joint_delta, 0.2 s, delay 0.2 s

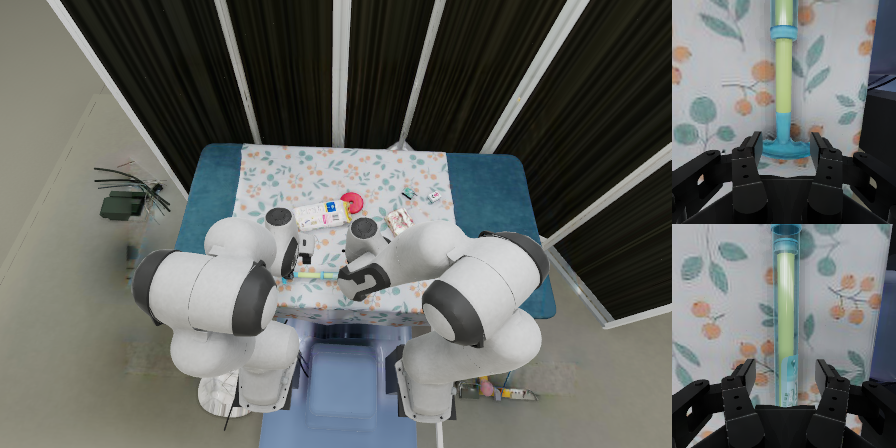R joints 12 0 26 -162 0 162 82, 293 -21 78, 1 0 -100, -100 -2 -1, 54. L joints -5 -10 -5 -172 -5 158 38, 287 202 78, -7 0 -100, -100 -3 7, 44. Camera -125 36 1208, 46 2 -89, 6 -100 1

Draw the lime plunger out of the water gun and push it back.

R511600445518336568610501 L501614499510507604495499
